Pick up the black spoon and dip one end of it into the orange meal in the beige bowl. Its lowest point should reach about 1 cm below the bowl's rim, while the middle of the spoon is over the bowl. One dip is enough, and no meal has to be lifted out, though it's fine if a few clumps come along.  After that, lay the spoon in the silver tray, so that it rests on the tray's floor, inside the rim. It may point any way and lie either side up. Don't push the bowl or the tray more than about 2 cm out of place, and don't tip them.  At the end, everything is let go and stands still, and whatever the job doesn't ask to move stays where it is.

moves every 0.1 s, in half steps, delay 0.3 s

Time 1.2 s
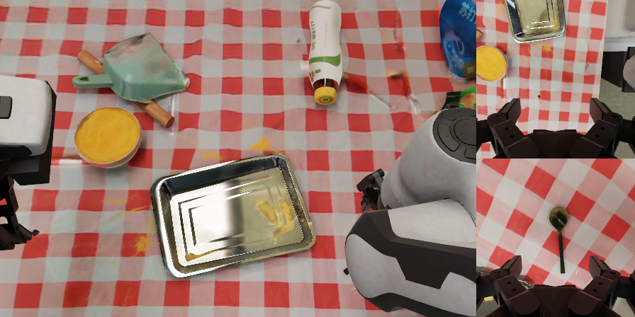C565 R554701301501600500550499413085e567551227 L437643297503600498508498400085e446558180

R496512496
R496508498
R496508498
R496508498
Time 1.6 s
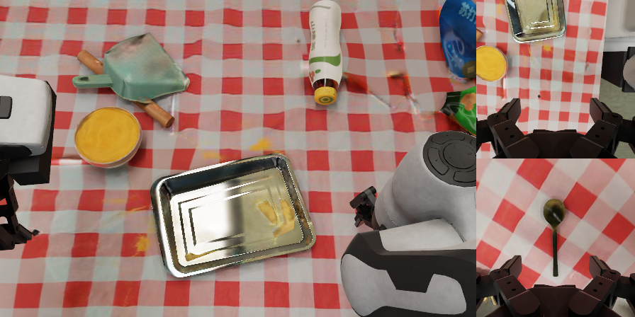C565 R554704299501600499554499416085e566551232 L437643297503600498508498400085e446558180

R496508498
R496508498
R496508496
R498508496
R498506496
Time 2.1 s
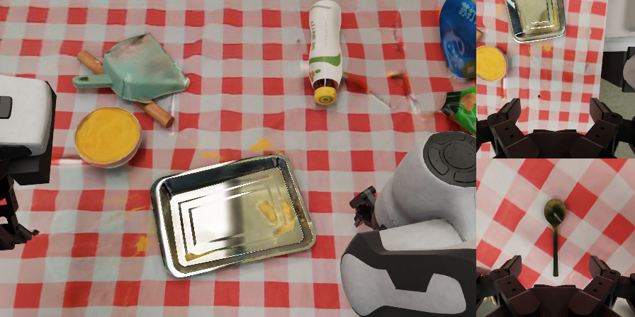C565 R554704299500600500554499416085e566551233 L437643297503600498508498400085e446558180

R500504498
hold
hold
hold
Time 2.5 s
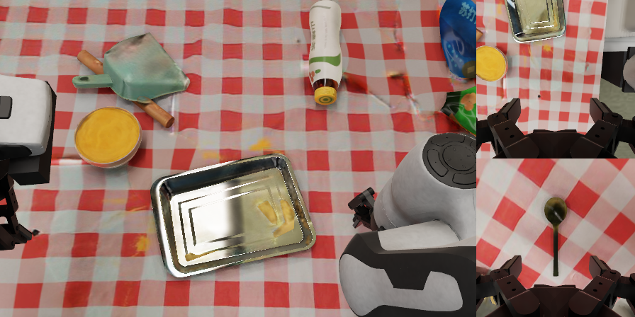C565 R553705299500600499555500416085e566551234 L437643297503600498508498400085e446558180

R506516502500500500460
R512528507500500500460
R516536507500500500460
R514540505500500500460
R510536507498500500465
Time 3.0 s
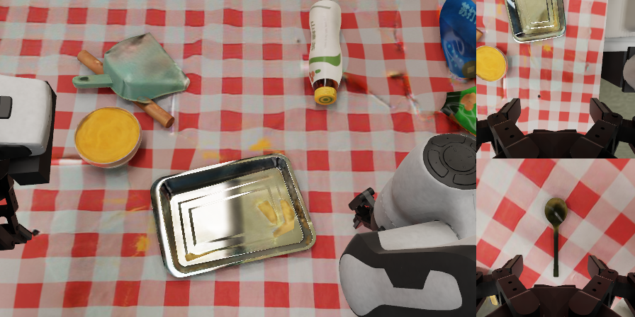C565 R554706299500600500555500416073e566552236 L437643297503600498508498400085e446558180

R506532506498500500474
R503526508498500500482
R501518510500500500491
R501518510
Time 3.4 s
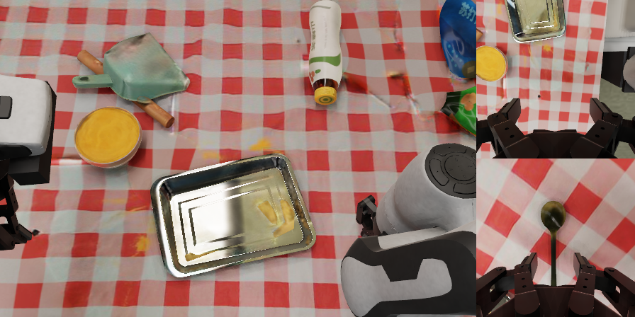C565 R555711299500600500555500416038e565553242 L437643297503600498508498400085e446558180

R501518510
R499518508
R499514508
R499510508
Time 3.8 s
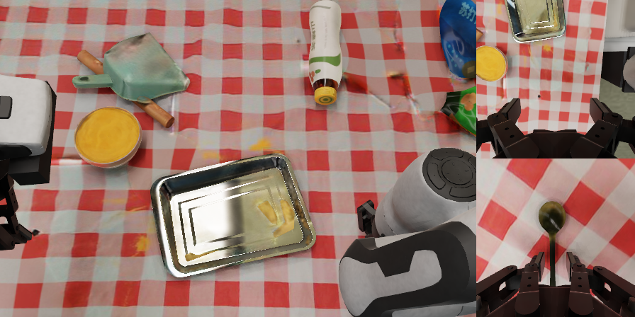C565 R556714299500600500555500416029e564554246 L437643297503600498508498400085e446558180

R497504510
R497502510
R497500510
R497500508
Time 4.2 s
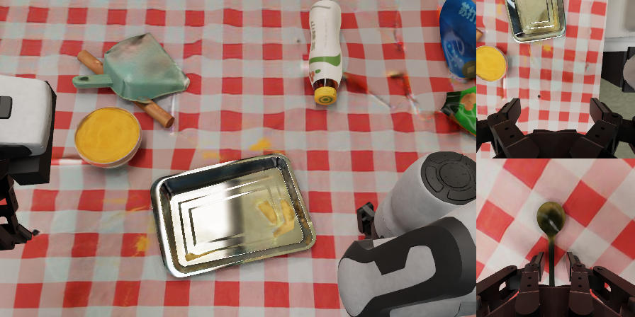C565 R556715299500600500555500416029e564555249 L437643297503600498508498400085e446558180

R497500508
R497500508
R497500508
R497500508
R498502506
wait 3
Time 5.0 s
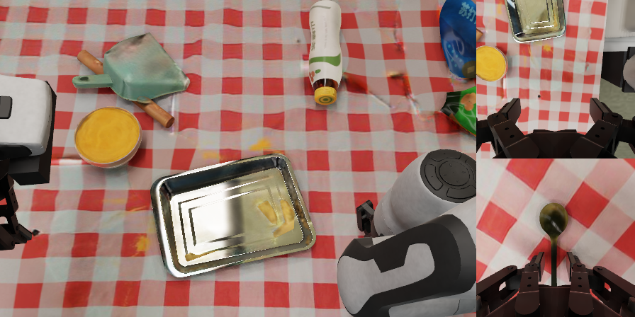C565 R556715300500600501555501416029e563555249 L437643297503600498508498400085e446558180

hold
R502500498498500500471
R502500500498500500471
R502498500498500500475
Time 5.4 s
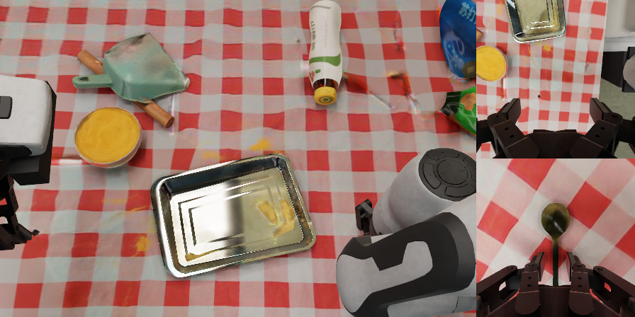C565 R555716300500600500555500417029e563555250 L437643297503600498508498400085e446558180

R502498500500500500483
R498498506502500500491
R498500502500500500491
R498500500500500500491
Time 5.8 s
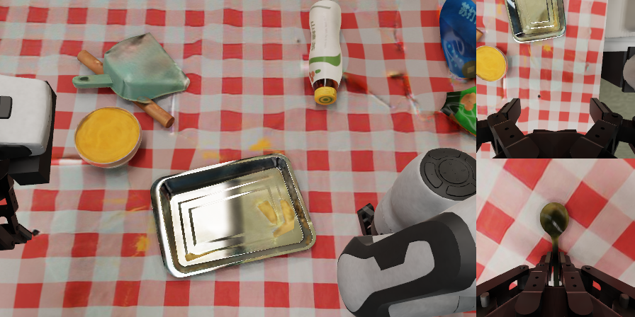C565 R556716300500600499555500416008e564555249 L437643297503600498508498400085e446558180

R500500500
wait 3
R500470500
R500440500
R492394501498502506491
R486354503495506510491
R451344515493508516491
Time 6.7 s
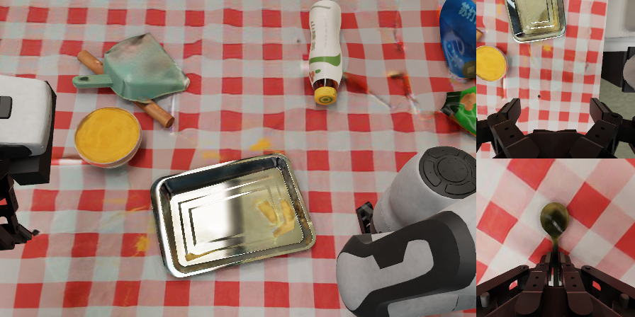C565 R555715300500600499555499417008e564554245 L437643297503600498508498400085e446558180

R418350522493508520491
R400392525493506520491
R394434523493504518491
R398468521491504513491
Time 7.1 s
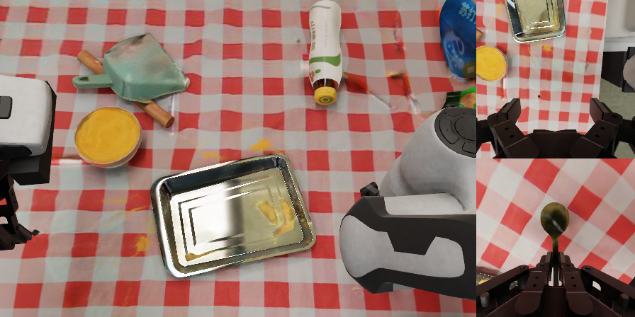C565 R551697304494600495551499414008e567551231 L437643297503600498508498400085e446558180

R425488513489504509491
R425496517489506507491
R420498523489506509491
R408498528487508509491
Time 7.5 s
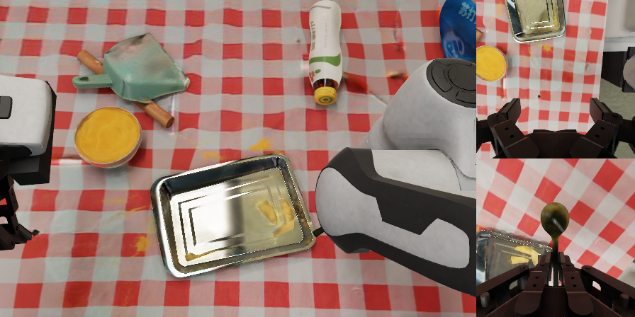C565 R536688309486599494551502414008e567551225 L437643297503600498508498400085e446558180

R422498523489506507491
R420498527489506507491
R418496526489506509491
R410494530489508511491
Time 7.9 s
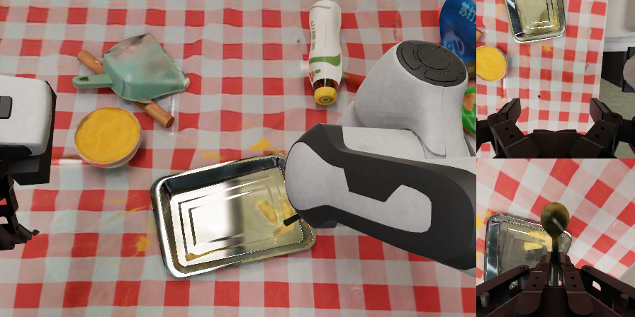C565 R526687313481598491549502413008e565551231 L437643297503600498508498400085e446558180

R424494525489506507491
R422494525489506507491
R418494526489506509491
R408492532489508511491
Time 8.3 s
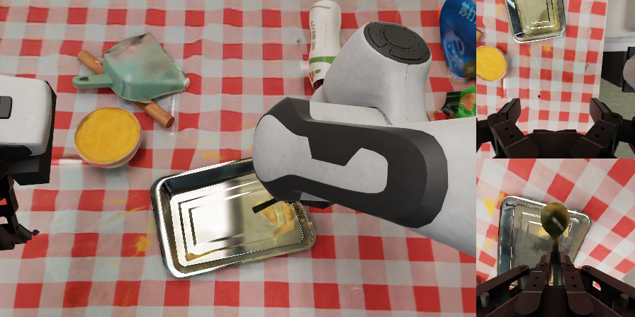C565 R514687317475596489547502412008e561552238 L437643297503600498508498400085e446558180

R424494525491506507491
R420494527491506507491
R418494528489506509491
R408492532489506511491
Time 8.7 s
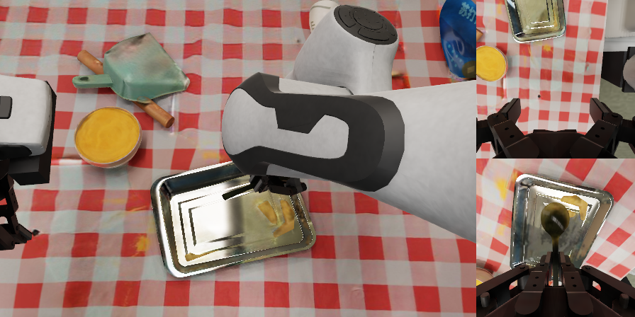C565 R503686321470594487545502411008e557554244 L437643297503600498508498400085e446558180

R424492527489506507491
R422492529491506507491
R418492528491506509491
R408490532491506511491
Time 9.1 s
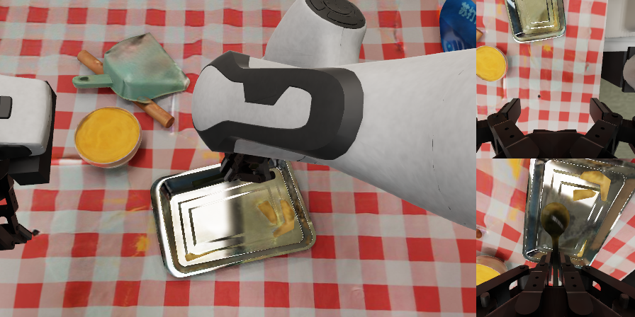C565 R492686326465592485543502410008e554557249 L437643297503600498508498400085e446558180

R424490525491506507491
R422490529491506507491
R418490530489506509491
R407488534489506511491
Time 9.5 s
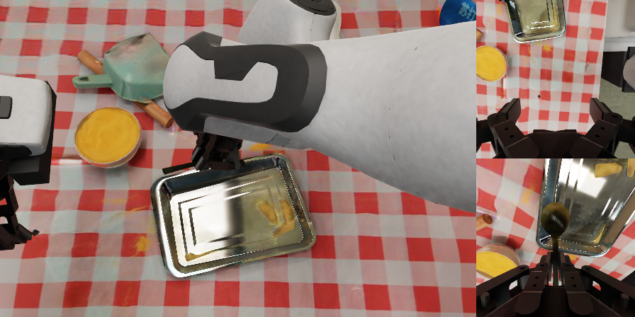C565 R480685330459590484541502409008e550560255 L437643297503600498508498400085e446558180

R424490529491504509491
R420490529491504507491
R416490530491506509491
R405486534491506509491
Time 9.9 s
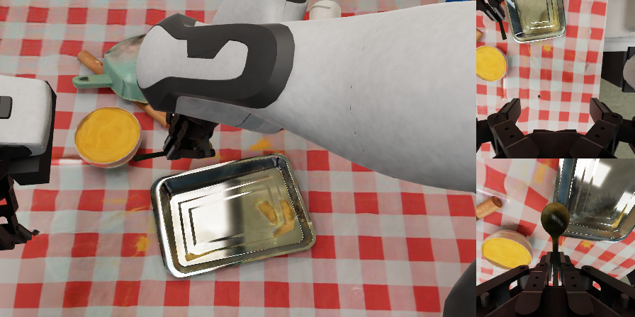C565 R469684334454587482538502408008e547563260 L437643297503600498508498400085e446558180

R422488529493506508491
R420490531493504510491
R416492532491504509491
R411490534491506511491
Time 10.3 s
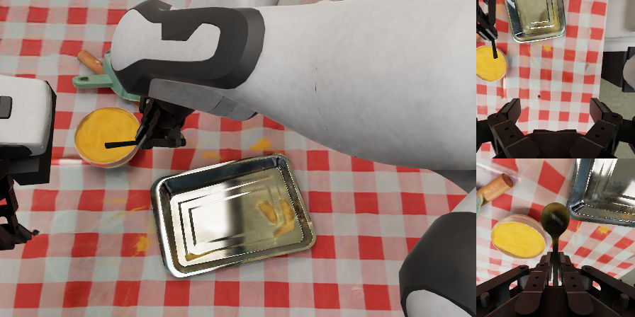C565 R458684339449584482536502407008e543568266 L437643297503600498508498400085e446558180

R422492531493504508491
R430498527493504508491
R438504522494504506491
R444504520494504506491
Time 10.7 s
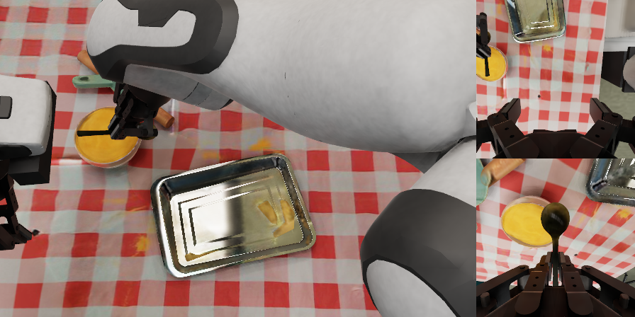C565 R447684343444581481534501406008e540573271 L437643297503600498508498400085e446558180

R453504517496502506491
R459502515496502504491
R465498514
R467496512498502502491
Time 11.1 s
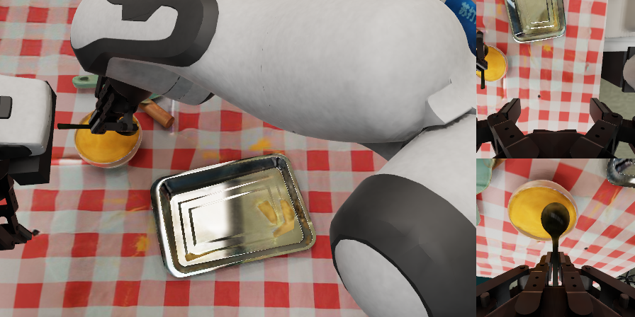C565 R440686346441579480533501405008e537578274 L437643297503600498508498400085e446558180

R469494510
R471492508498502502491
R472492506
R478492504
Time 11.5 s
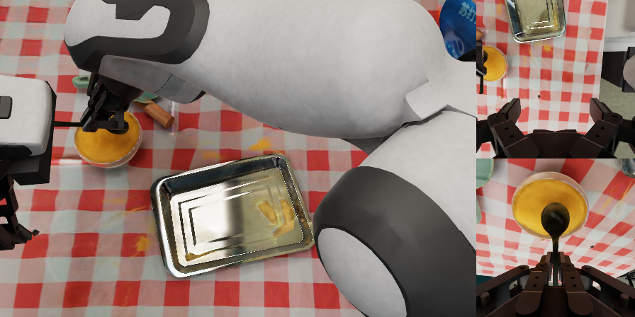C565 R436688348440577480532501405008e535581277 L437643297503600498508498400085e446558180

R482490503
R486490503
R488488501
R490486501
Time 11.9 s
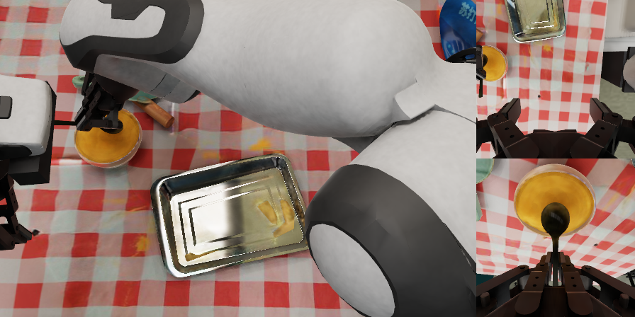C565 R434688348439577480532501405008e534583278 L437643297503600498508498400085e446558180

R492486499
R492486499
R492488499
R492488499
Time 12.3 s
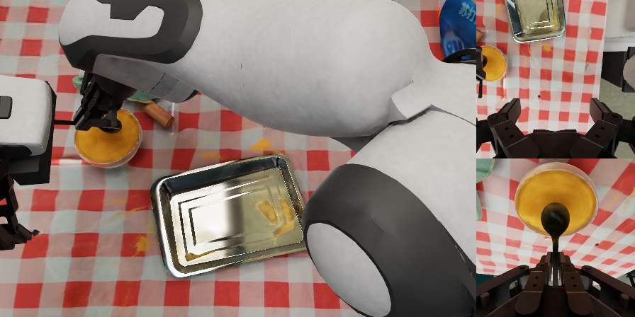C565 R434688349439577480532501405008e534583278 L437643297503600498508498400085e446558180

R492488499
R492488499
R492486499
R492488497
R496492498
R500496498
R504496498
R504496500
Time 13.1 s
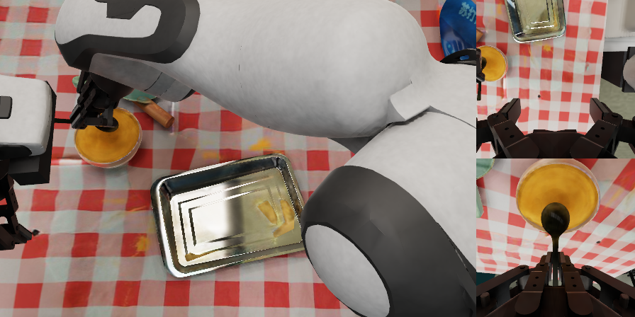C565 R432687349439576480531501405008e534583278 L437643297503600498508498400085e446558180

R504496500
R504496500
R504496498
R504496498
R504498498
R504498498
R504498498
R502512498
R502522498
R500530496
R500534498
R498526502
R498520504
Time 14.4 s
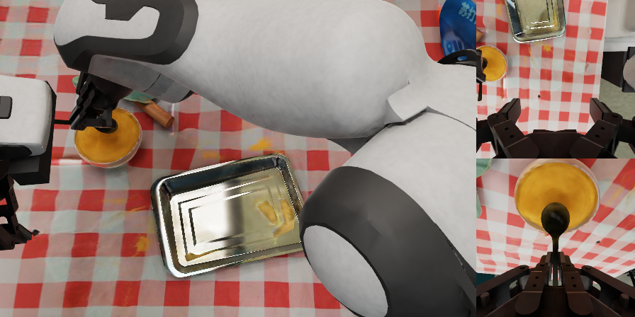C565 R432689348439576480531500405008e533584278 L437643297503600498508498400085e446558180

R497518508
R497518508
R497522508
R497522508
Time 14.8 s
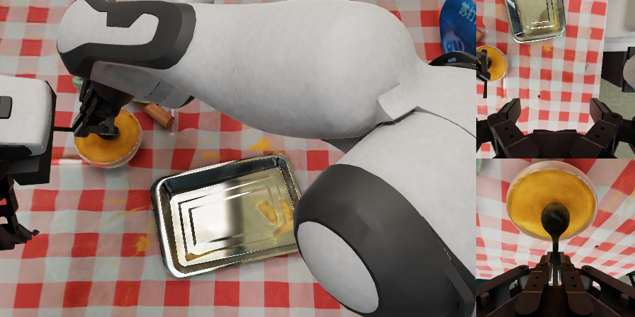C565 R433692347439577478531498405008e533586279 L437643297503600498508498400085e446558180

R497516508
R495510508
R495504508506500502491
R495502508506500502491
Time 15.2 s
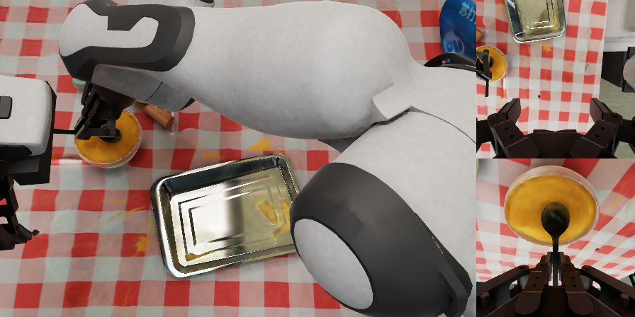C565 R433695347440577478531497405008e532587280 L437643297503600498508498400085e446558180

R498502506506500502491
R498502506
R496502506
R496502506
R496502506
R496502506
R496502506
R498502504
hold
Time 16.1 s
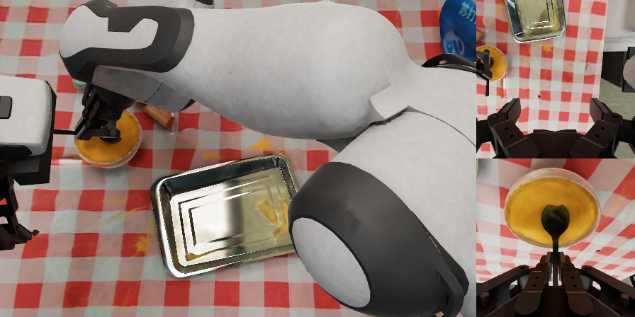C565 R433695348440577479531498405008e532587280 L437643297503600498508498400085e446558180

hold
hold
hold
R494472496
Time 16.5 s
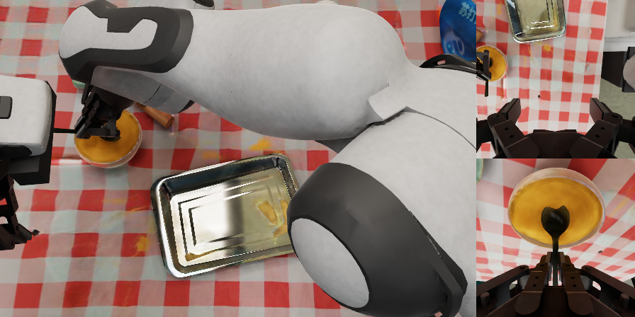C565 R432695348439577480531500405008e532587280 L437643297503600498508498400085e446558180

R489442491
R516434477503500492491
R547432461503500484491
R578442445504500476491
